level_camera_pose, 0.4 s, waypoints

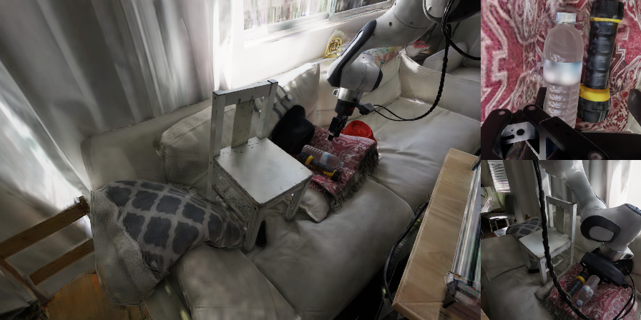R 387 647 849, -22 94 -26, -61 -34 -72, 78. Camera 892, -3 67 75, 100 4 0
R597662462478594474439466428078

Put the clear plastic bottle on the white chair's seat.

R593684461478595476436467431078
